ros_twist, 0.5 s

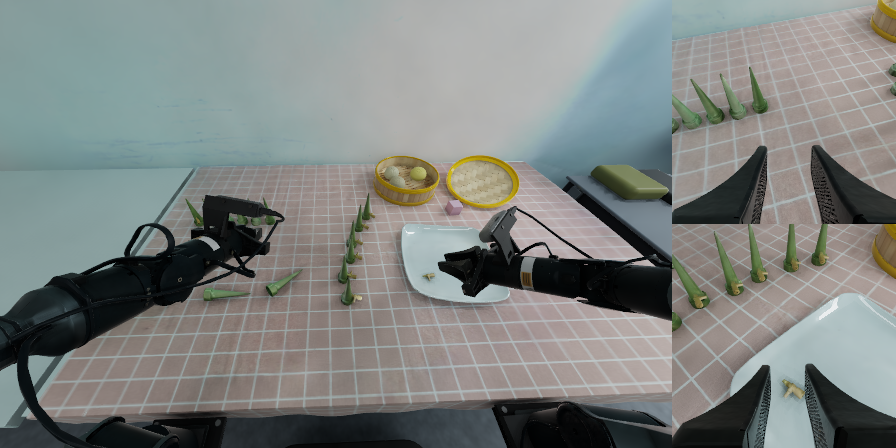R 281 -205 101, 59 54 -60, 67 -74 -1, 23. L 340 221 153, 82 -17 -54, -25 -97 -7, 30. Camera 10 49 515, 69 -3 -72, -4 -100 0

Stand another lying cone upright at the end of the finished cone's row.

right_twist: {linear: {x: 0.000, y: 0.000, z: 0.000}, angular: {x: 0.00, y: 0.00, z: 0.00}}
right_gripper: {position: 0.023}
left_twist: {linear: {x: -0.061, y: -0.035, z: -0.029}, angular: {x: 0.32, y: 0.56, z: -0.32}}
left_gripper: {position: 0.031}
